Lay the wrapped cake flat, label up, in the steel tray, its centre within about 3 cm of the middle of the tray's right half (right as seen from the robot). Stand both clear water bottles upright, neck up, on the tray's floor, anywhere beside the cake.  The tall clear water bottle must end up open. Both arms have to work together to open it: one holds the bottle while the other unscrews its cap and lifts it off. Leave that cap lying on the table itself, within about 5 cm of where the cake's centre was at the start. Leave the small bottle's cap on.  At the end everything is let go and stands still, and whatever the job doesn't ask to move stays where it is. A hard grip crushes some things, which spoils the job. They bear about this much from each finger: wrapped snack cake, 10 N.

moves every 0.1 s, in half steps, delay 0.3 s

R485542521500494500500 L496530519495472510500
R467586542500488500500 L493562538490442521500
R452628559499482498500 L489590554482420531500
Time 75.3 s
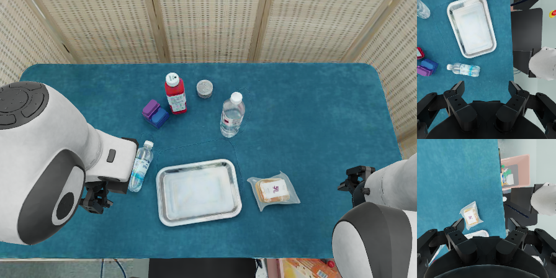C568 R569644269498600499484499401085e553558155 L447645286499600497488497401085e430557174

R441656564496480500500 L486612568475412535500
R436668567491478501500 L484620579471410537500
R437668569492480503500 L485620588471408537500
R440662569492480503500 L486618590473406536500
R443658567493482504500 L488616589473406536500
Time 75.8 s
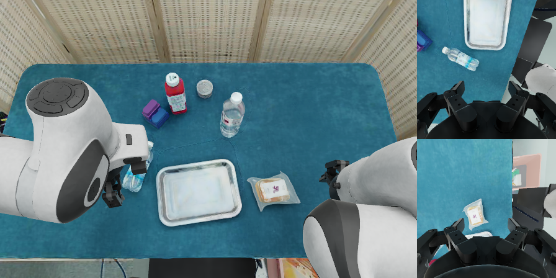C568 R562663279500600503494503400085e555554169 L446659292487598486539492408085e435554191

R449646561493484504500 L489614583474410533500
R453636561495486503500 L487612577474414533500
R463614550495490503500 L487610570478426528500
R469596541494492502500 L486608564480438525500
R481570529496496500500 L487596551484458520500
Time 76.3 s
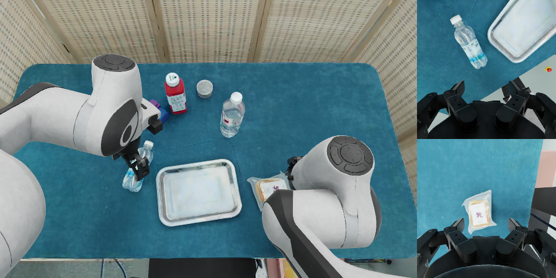C568 R554687288500600502504502400085e556552194 L444677304483592465582493443085e437554224

R486550523 L485584540488474515500
R491530515 L487562527490486511500
R494518509 L490544521494494509500
R494512506 L491526515496498509500
R496510505 L492514510498500508500
